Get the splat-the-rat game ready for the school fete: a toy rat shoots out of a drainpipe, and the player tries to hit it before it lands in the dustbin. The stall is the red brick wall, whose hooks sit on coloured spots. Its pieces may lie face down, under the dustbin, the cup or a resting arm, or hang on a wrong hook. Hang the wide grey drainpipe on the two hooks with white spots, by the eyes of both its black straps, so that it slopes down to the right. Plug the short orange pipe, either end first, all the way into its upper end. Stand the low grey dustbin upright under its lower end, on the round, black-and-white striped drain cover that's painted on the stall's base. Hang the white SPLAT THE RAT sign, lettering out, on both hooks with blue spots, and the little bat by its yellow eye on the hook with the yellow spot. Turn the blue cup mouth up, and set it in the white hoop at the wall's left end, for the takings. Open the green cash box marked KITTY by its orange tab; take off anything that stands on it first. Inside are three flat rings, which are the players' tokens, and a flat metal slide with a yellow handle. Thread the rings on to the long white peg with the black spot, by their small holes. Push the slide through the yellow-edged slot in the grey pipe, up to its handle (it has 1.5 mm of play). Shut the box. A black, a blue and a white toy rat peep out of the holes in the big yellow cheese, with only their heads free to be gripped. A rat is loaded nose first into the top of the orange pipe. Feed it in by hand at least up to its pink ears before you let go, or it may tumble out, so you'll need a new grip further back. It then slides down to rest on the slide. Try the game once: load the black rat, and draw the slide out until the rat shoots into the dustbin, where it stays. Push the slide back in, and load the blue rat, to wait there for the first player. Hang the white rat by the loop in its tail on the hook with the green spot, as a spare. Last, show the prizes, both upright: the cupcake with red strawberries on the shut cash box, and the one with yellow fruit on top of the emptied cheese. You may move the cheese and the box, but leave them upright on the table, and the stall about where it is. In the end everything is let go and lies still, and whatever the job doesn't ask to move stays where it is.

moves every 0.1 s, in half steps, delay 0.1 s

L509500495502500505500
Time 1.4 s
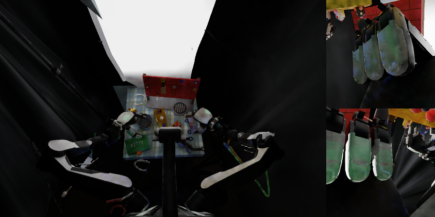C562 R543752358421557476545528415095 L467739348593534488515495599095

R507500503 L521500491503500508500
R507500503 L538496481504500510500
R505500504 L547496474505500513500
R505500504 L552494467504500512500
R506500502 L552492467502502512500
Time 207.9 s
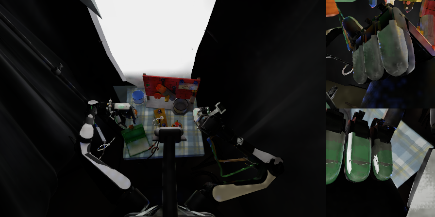C562 R570717352566574490556442440031 L450738351551509414586500551043

L503514499501500498500
L501516498
L501518498
L501516498
L503514499
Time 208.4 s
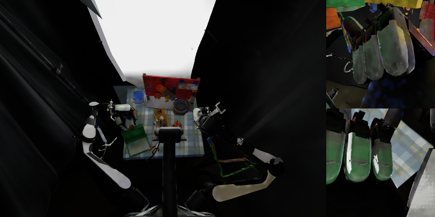C562 R570717352566574490556442440031 L451742351551509414586499551043

L503508499498500499460
L501504498500500500460
L503504499500500500467
L500504500500500500479
L499504502500500500479
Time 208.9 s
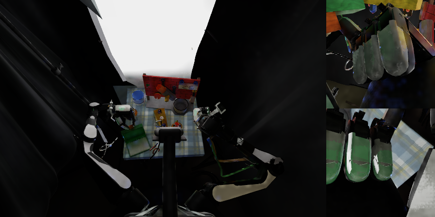C562 R570717352566574490556442440031 L451742351551508415586498551025

L501504498500502500479
hold
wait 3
L502498496506500502506
L502496494511500505500
L504490484522498509500
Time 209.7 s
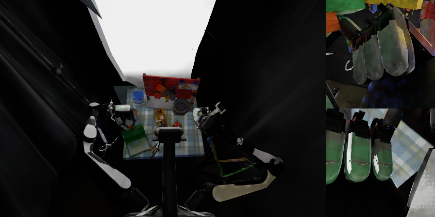C562 R570717352566574490556442440031 L451742350551510415586497551025

L507486477530498512500
L508482469533498516500
L510482465534498516500
L509484463534498516500
L510488461536498517500
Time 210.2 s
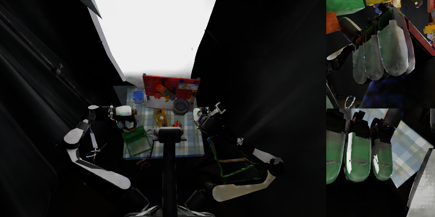C562 R570717352566574490556442440031 L453739345549537421586492550025

L510490459536498517500
L510492459536498517500
L510496459534498516500
L509500458534498516500
L509504458534496516500
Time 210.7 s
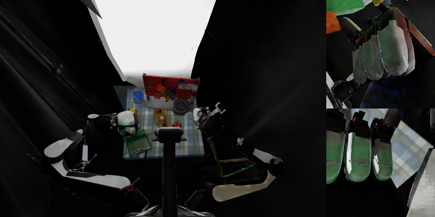C562 R570717352566574490556442440031 L457738337543565437588487546025

L509506458534496516500
L508508460530498517500
L506510464526498515500
L507512466523498514500
L507512466520498510500
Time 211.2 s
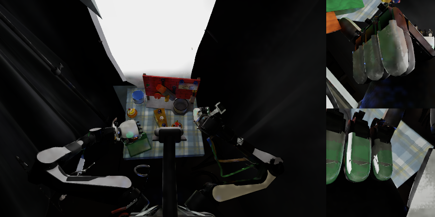C562 R570717352566574490556442440031 L460739328533586462589483542025

L506512470520496510500
L506514470518496509500
L506516470518496509500
L508518471516496509500
L507520473516496509500
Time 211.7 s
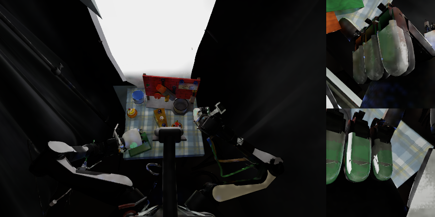C562 R570717352566574490556442440032 L462742323526595481591482537025

L507520473514496508500
L504520474516496509500
L504522474517496507500
L506524474517494507500
L506524474517494507500
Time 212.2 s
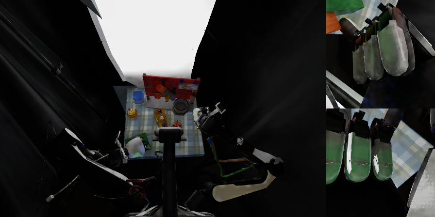C562 R570717352566574490556442440032 L463746319517599502593483533025

L506526474517494507500
L506528474519496506500
L507532477519496506500
L507534479519496506500
L504524484510496502500
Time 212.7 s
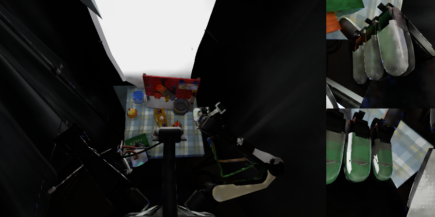C562 R570717352566574490556442440032 L464751315508597525594485530025

L503524488508496501500
L502522490508496501500
L503524488510496502500
L502522490510496502500
L502522490510496502500
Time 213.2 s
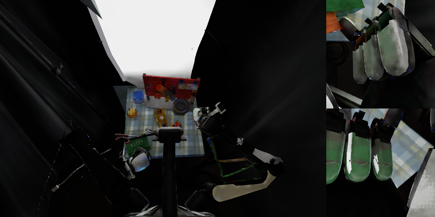C562 R570717352566574490556442440032 L465755314503593538595486528025

L502520490508496501500
L501518492506496500500
L499512493
L498508495
L497506497494498498500
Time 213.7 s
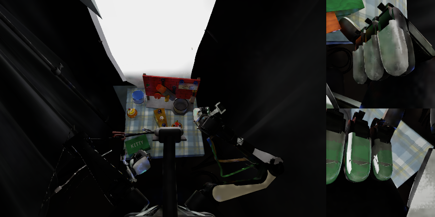C562 R570717352566574490556442440032 L465757313500589546595486527025

L496506498494498498500
L496506498494498498500
L496504498
L498504499
L498504499
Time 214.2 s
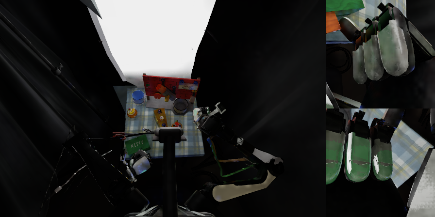C562 R570717352566574490556442440032 L465757313501589545595485528025

hold
hold
L498502499499500502525
L498502499499500502525
L499498502504500502518
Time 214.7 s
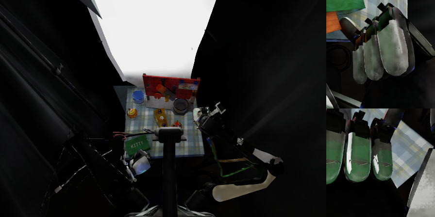C562 R570717352566574490556442440032 L465759312500590543595486529030

L503492503504502500511
L503494503503502499508
L503496503503500499506
L501496503502500501505
L502498501500500500505
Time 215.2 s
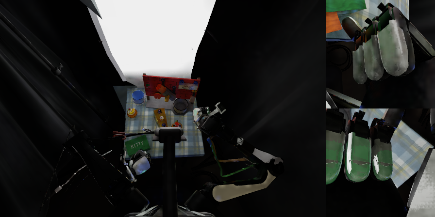C562 R570717352566574490556442440032 L465759312500590543595486529039

L500498500500500500505
L500500500500500500505
L500500500500500500505
L500500500500500500505
R482502508504506502500 L502486496500500500505
R462504513507512505500 L503470493
R435508521508510506505 L504464491
R420508526510510508505 L504468491
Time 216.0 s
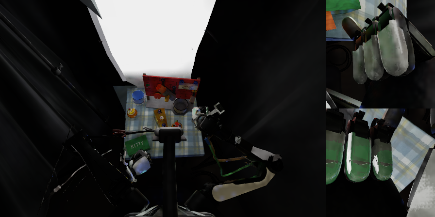C562 R567718352563576487553445435032 L465755311500590543595486529040

R422508526510508506505 L502474494
R420508526510508506507 L502484496
R418512525512510507507 L498494499
R414512525512512507506
R439506518507504503505
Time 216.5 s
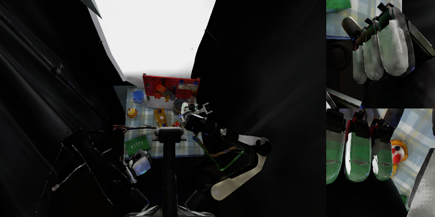C562 R550720357554583486547456423034 L466751310500590543595486529040

R439508516507504505507
R432512517510512508507
R422514522512514507506
R435510516509506504505
R434510514508506506507
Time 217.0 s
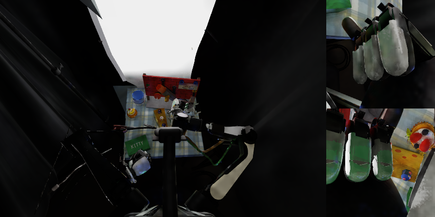C562 R536723361547587488541466415037 L466751310500590543595486529040

R429514516510512508507
R420514521511514509506
R436512513508508506505
R436512513508508506506
R431514515511514509506
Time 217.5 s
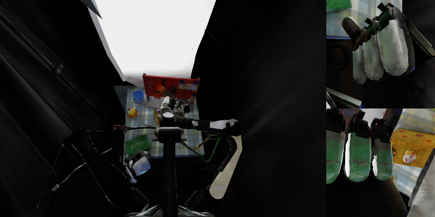C562 R522725365539592490533476409040 L466751310500590543595486529040

R420516521513516510505
R439512512508508506500
R438512513508510506500
R434514518511516509500
R428516522513518510500
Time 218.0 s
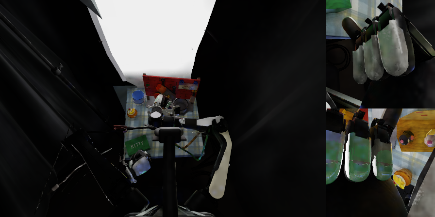C562 R509728369530595493521487403041 L466751310500590543595486529040

R448512511508508506500
R457510510507508505500
R463510515506512507500
R465510518507512505500
R466508514507510505500
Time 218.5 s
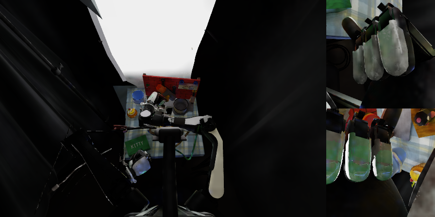C562 R499731374523597498511495401041 L466751310500590543595486529040

R470508509505508504500
R478506506503506503500
R482506506503506503500
R484508508503508503500
R485508509503508503500
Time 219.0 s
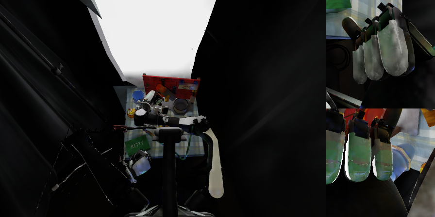C562 R494732377519598500503499400042 L466751310500590543595486529040

R485508509503508503500
R490506504
R493504501
R496502498
R496502498
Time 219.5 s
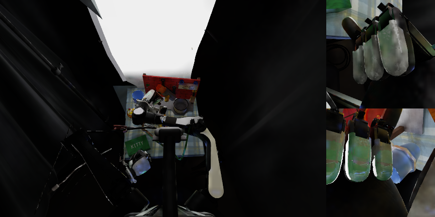C562 R493733378517599501499501400042 L466751310500590543595486529040

hold
R496502498
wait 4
R503516499
R505530498499498502500
R506528496
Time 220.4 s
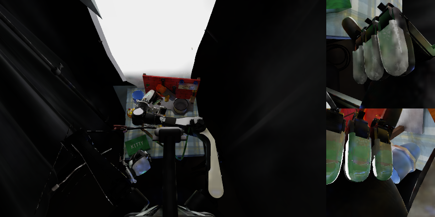C562 R492735378517599501499501400042 L466751310500590543595486529040

R507524499
R508520501
R507520503
R506512502
R506512500
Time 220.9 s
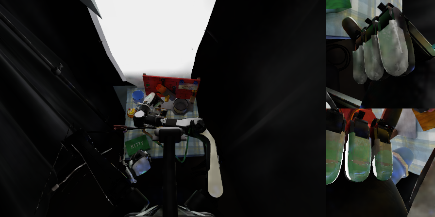C562 R493740378516599501500501400042 L466751310500590543595486529040

R506512502
R507516503
R506520500
R507518499
R508514497498504499460
